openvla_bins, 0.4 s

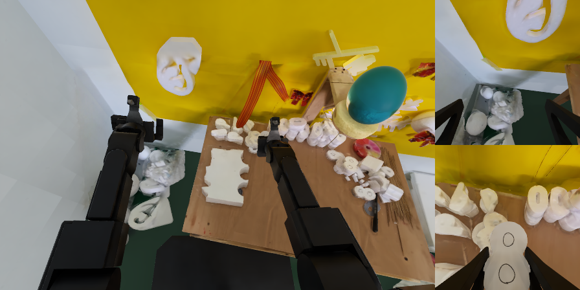R 186 -18 743, -2 -31 95, 100 -2 2, 42. L -247 -80 643, -8 -46 89, 99 8 13, 99. Base. Camera 735, 0 -50 -87

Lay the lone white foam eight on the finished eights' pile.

110 106 148 130 128 126 93 128 128 128 128 128 128 253 128 128 128
